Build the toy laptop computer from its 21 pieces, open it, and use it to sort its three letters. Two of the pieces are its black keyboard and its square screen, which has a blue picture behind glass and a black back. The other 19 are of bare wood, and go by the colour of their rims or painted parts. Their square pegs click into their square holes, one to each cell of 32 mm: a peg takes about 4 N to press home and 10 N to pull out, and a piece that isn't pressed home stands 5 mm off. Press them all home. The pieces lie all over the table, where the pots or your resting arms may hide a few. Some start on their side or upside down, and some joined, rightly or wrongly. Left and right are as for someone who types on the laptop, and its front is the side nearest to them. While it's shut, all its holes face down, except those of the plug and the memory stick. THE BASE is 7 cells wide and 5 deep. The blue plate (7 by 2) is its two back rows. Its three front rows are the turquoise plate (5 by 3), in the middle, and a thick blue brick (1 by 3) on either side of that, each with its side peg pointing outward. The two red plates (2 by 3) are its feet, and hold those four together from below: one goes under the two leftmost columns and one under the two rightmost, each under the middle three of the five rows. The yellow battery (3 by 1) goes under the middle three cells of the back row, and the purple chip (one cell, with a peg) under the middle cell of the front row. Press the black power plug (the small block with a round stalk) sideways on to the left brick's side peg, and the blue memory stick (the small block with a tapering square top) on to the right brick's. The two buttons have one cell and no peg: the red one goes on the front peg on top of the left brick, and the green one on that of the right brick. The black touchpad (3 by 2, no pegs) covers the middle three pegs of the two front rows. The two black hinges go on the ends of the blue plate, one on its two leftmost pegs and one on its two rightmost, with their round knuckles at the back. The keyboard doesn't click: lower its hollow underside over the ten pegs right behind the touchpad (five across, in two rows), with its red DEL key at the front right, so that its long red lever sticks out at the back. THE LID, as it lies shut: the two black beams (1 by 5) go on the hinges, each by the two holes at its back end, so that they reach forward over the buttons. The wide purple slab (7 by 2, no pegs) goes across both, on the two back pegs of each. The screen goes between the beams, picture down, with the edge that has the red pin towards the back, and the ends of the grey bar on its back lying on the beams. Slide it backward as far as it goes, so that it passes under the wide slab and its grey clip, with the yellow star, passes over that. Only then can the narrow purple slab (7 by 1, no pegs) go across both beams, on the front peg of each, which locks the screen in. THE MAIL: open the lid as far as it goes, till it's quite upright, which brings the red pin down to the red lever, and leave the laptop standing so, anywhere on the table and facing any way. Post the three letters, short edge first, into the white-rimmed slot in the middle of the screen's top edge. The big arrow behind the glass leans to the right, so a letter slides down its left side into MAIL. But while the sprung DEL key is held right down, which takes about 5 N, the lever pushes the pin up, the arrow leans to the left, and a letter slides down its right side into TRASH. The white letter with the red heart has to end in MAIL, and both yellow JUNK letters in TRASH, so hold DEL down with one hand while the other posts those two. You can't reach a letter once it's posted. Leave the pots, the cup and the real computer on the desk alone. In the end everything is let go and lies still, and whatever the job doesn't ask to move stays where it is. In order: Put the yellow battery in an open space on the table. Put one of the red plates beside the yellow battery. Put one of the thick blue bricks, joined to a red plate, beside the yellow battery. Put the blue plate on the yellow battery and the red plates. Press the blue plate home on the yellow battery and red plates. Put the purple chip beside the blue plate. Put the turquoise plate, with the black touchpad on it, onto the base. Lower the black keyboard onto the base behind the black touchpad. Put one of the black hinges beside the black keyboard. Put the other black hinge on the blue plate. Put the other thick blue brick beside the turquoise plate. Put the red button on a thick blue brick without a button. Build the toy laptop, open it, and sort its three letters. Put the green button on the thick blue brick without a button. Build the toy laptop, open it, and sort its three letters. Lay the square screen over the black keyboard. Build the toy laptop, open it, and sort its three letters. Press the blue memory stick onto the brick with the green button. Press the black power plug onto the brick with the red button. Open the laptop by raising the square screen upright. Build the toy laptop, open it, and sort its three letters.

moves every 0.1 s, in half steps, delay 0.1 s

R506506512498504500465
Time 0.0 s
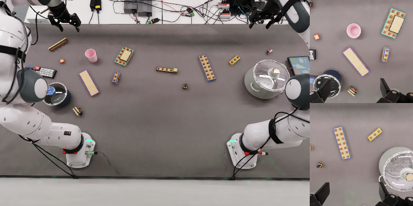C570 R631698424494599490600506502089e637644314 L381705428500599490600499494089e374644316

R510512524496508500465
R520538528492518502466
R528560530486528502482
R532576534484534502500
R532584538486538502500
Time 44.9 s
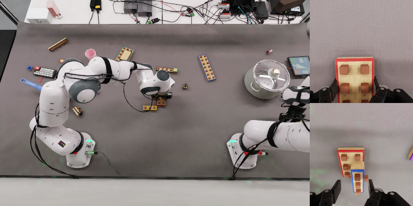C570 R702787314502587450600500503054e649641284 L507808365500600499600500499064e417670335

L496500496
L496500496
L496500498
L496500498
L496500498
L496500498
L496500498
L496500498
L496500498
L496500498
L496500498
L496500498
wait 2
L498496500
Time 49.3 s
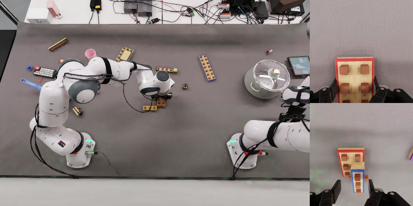C570 R702787314502587450600500503054e649641284 L506807365500600499600500499064e417670335

L506504498
L506504498
L504504498
L504504498
L504504498
L504504498
L504504498
L504504498
L504504498
L504504498
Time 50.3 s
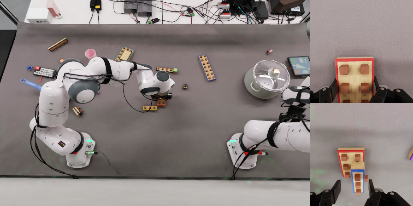C570 R702787314502587450600500503054e649641284 L507807365500600499600500498064e417670335

L504504500
L504504500
L502504500
L502504500
L502502502
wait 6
R494510486496500502500 L502502502500500500514
R490520472492502504500 L502502502500500500512
R492528466492502502500 L502502502500500500512
R500534464494502502500 L502500502500500500506
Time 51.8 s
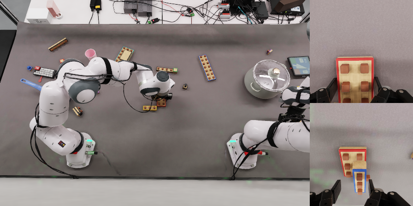C570 R700788312500586449600501503054e649641285 L507808364500600499600500498076e417670335

R510540466
R518544468
R524546470
R524544472
R522536478
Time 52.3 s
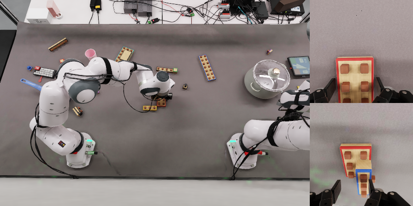C570 R699793308499585448600502501054e650641287 L507808364500600499600500498076e417670335

R522534482
R522532484500496498500
R522530484
R522528486502496496500
R522532488
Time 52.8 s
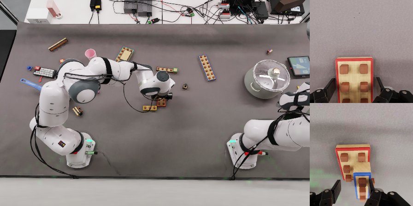C570 R700795307500585448600502502054e651642291 L507808365501600499600499498076e417670335

R520532490504498498500
R516532492
R514532492
R512532492
R510532492
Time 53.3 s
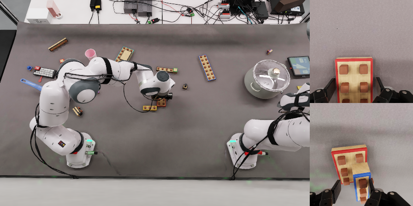C570 R702795307500586449600500502054e652642290 L507808365501600499600499498076e417670335

R510530492
R510530492
R510530492
R510530492
R510530492
R510530492
R510530492
R510530492
R510530492
R510530492
R510530492
R510530492
R510530492
R510530492
R510530492
R510530492
R510530492
R510530492
R510530492
R510530492
R510530492
R510530492
R510530492
R510530492
R510530492
R510530492
R510530492
R510530492
R510530492
R510530492
R510530492
R510530492
R510530492
R510530492
R510530492
R514524502504496498500
R518516514506496496500
R518510518506496496500
R518502522506496498500
R516496524504496498500
R514488522
R514482526
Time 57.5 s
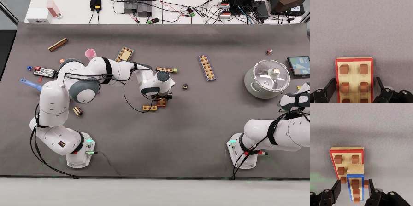C570 R703795309502587451600499503054e651642290 L507808365500600499600500498076e417670335

R512476528504498498500
R506474522500500500516
R502474516498500502516
R496478508496502504516
R494484504496502504500
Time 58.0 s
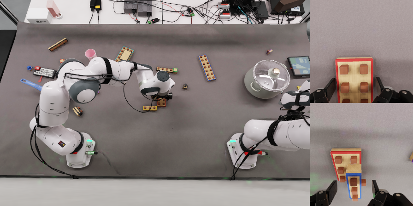C570 R703792311503587451600498504070e650641287 L507808365500600499600500498076e417670335

R496490504
R500494506
R500496508
R500498508
R500498508
R500498508
R500498508
R500498508
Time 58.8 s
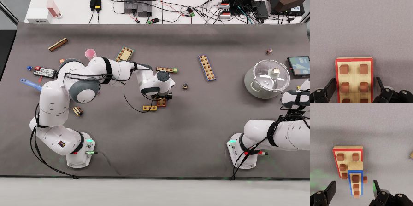C570 R702791311502587450600499503071e650641286 L507808365500600499600500498076e417670335

R504496506
R506498504
R506500502
R504500498
R504502498
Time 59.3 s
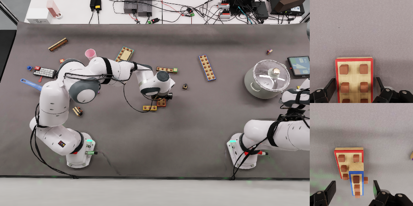C570 R702790312502587450600499502071e650641286 L507808365500600499600500498076e417670335

R504502498
R504502498
R504502498
R504502498
R504502498
R504502498
R504502498
R504502498
R504502496
R502504496
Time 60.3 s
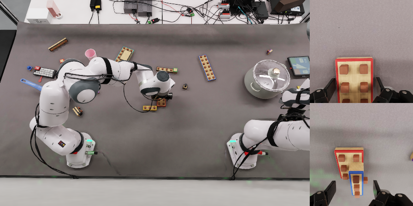C570 R703790312502587450600500503071e650641286 L507808365500600499600500498076e417670335

R502504496
R502504498
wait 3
R496514484496500502500
R490522474492500504500
R488526470492500504500
R490532474
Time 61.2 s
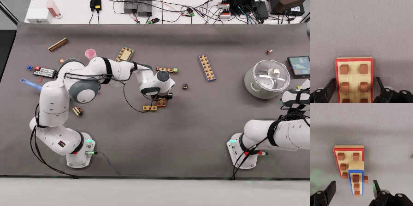C570 R702792309500585447600502503071e651642289 L507808365500600499600500498076e417670335

R492534480
R496530490
R496528492504500498500
R496528494
R496526496506500498500
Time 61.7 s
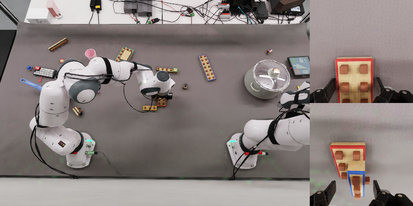C570 R702795306499584445600502502071e653642294 L507808365500600499600500498076e417670335

R498526498508500498500
R500526500510498496500
R500522502510498496500
R500518502510498496500
R498514500508498496500
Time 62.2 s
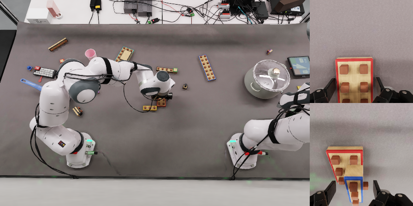C570 R703798307500585447600501502071e653642297 L507808365500600499600500498076e417670335

R498510498506498498500
R496510496
R496510496
R496510496
R496510496
R496510496
R496508496
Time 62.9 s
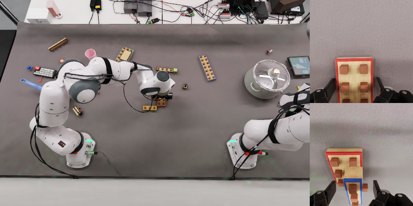C570 R703799307500586449600501502071e654643297 L507808365500600499600500498076e417670335

R498506494
hold
hold
hold
hold
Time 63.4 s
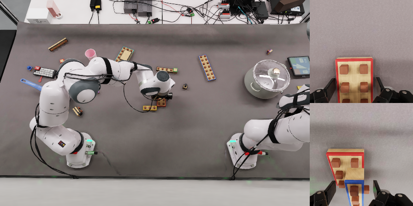C570 R703799307500586449600501503071e654643297 L507808365500600499600500498076e417670335

hold
hold
R500498502500502498460
R500498502500502498460
R498498502500502498460
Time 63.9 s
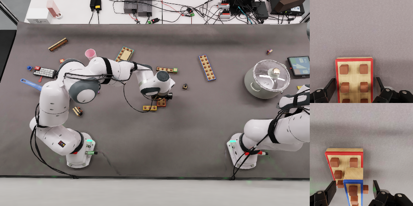C570 R703799306501586449600501503054e654643297 L507808365500600499600500498076e417670335

R498498502500500498460
R498498502500500498461
R498498502500500500468
R498498504500500500469
R498498504500500500469
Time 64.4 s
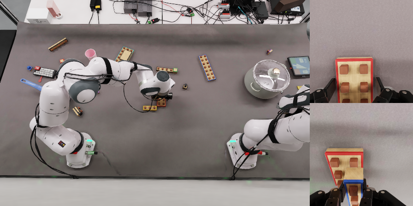C570 R703799306501586449600500503032e653642295 L507808365500600499600500498076e417669334

R498498504
R498498504
R498498504
R498498504
R498498504
R498498504
R506472532512500496490 L504470506502502498500
R514448562524500492490 L508442514506502496500
R514416572528498492490 L498410514508502496500
R512390566526498492490 L482388510508502498500
R492376542514494498490 L448380502504502502500
R476372524506488502490 L420382496502500504500
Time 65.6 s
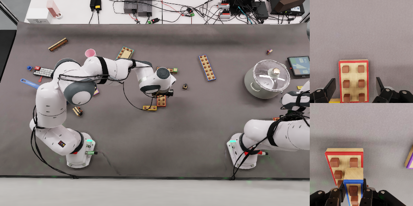C570 R705789316505591459600496504032e649642282 L508795368501600504600499497076e413663330

R460392520500484506490 L402402502
R448412522498480510490 L396424508498500504500
R436432526498480514490 L398440510
R442458522498484514490 L428464506
R438466530498484516490 L434468508
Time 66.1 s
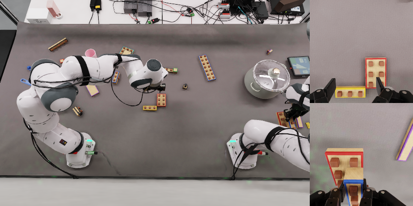C570 R699773320508591459599497513032e642644264 L491779371498600505600502498076e402651320

R432468536500482518490 L434468510498500500500
R424464546500480520490 L426464516
R440466536500482516490 L440468514
R438464542500482516490 L436466516
R436462546502480516490 L430464518
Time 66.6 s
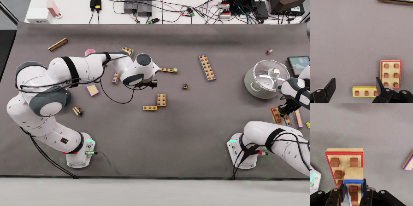C570 R690770327507591460597503523032e642645261 L479774374498600504600503499076e395647314

R428460556502478518490 L420464522498500498500
R442466544502482516490 L438470518
R440466544502480516490 L432472520
R434468548502478516490 L430472522
R424466554504476518490 L420472526
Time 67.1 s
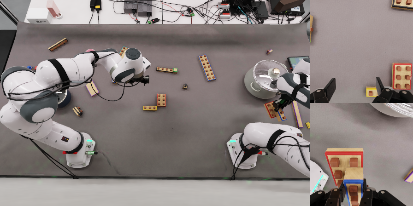C570 R680767335506593463594507534032e644645260 L467769378498600503600502499076e390643308

R416464560504474518490 L410472530498500498500
R414466560504472518490 L406472532
R416466560502472518490 L406472530
R416468558502470518490 L408476530498500498500
R414472558502470518490 L408478528
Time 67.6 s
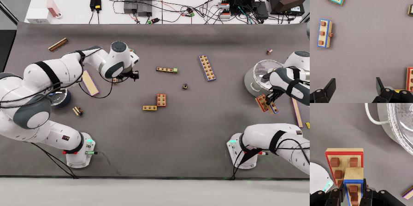C570 R667764346506595468587511549032e647645261 L450765384498600502600502500076e385641302

R414474558502470516490 L410482528
R414478558502470516490 L410488528498500498500
R414482562504470514490 L408494526496502498500
R414486564504470514490 L408498526494502498500
R412490566504470514490 L408508526494502498500
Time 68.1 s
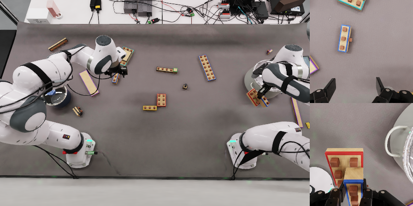C570 R653760355506596473576513564032e649645264 L432763390498600500600502500076e381640298

R408492566502470514490 L410514524494502498500
R412492564502470514490 L416518522496502496500
R410494564502468512490 L430518524498504496500
R406494566504468512490 L440516528
R408496560502470512490 L454514530504506496500
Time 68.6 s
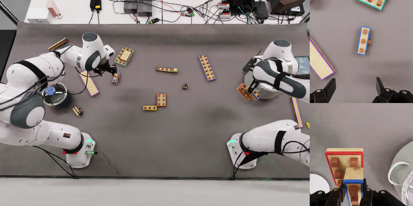C570 R639759365506598479563513577032e650643270 L416766393498600496600502500076e379640299

R404496560502468512490 L470510532506504496500
R402498558502466512490 L480506532508504496500
R408498556504468510490 L488504532508504498500
R404500554504468510490 L494504526506504498500
R400502554504466510490 L496506522506504498500
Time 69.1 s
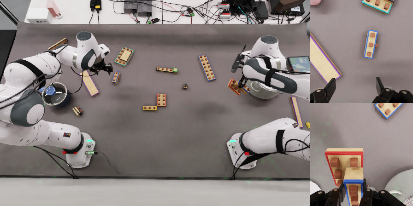C570 R625759373506599486547510588032e648642277 L412767396499600497600501499076e378640299

R404502550502468510490 L498506520
R400502548502468508490 L498506520
R396502548504466508490 L498506518
R400504546504468508490 L498506518
R396504544504466508490 L498506516
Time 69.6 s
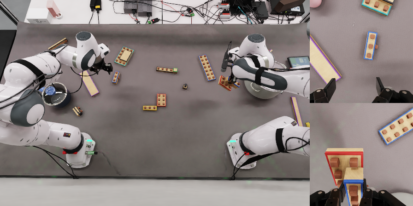C570 R610759380505600492529506596032e645641284 L412767397500600499600500498076e378640299

R394506542502466506490 L500506510
R400506538502468506490 L502506506
R394508536502466506490 L504506504
R390510536504464506490 L504506504
R396510534502466506490 L504506504
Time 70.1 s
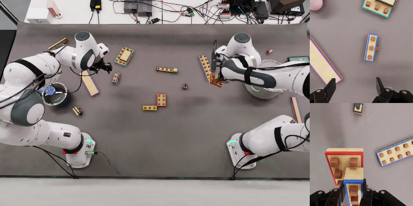C570 R594759386505600499509501600032e640640290 L411767398500600500600500497076e378640299

R392510530502466506490 L504506504
R390510530504466504490 L504506504
R396510528504468504490 L502504504
R392512524504466504490 L502502504
R390514524504464502490 L502498504
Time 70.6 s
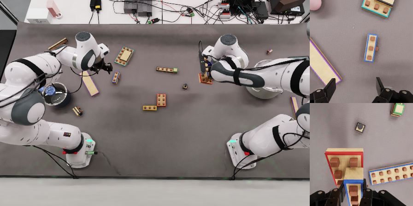C570 R578760390504600505490495599032e634641296 L411768398500600500600500497076e379640300

R398514522504466500490 L502498504
R394516522504466500490 L502496504
R394516522506464498490 L500496504
R400516522506466498490 L500496504
R404516520506466496490 L500496504
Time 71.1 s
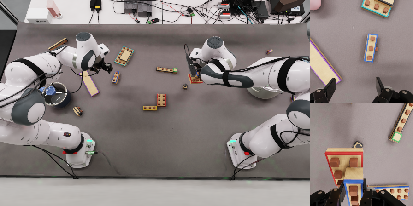C570 R561761392502599510471491595032e627642301 L412768398500600500600500497076e379640300

R410516518506468496490 L502496504
R418514516506470496490 L502496504
R428514514506474496490 L502496504
R444512514504480496490 L502496504
R452510510504482496490 L502496504
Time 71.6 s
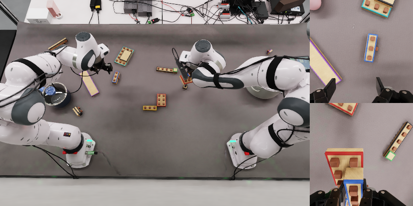C570 R549763392502599515457487589032e622643305 L411768398500600500600500497076e379640300

R458508506504482496490 L502496504
R460506504504482496490 L500496504
R462506502504482498490
R464504500502482498490
R464506502502482498490
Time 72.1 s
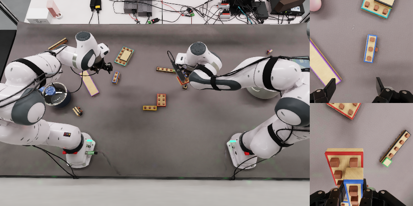C570 R545763392502598518451485586032e620644306 L412767398500600500600500497076e379640300

R466506502502484496490
R470506504502488496490
R474508504502490498490
R480508506500492498490
R482510508500494498490
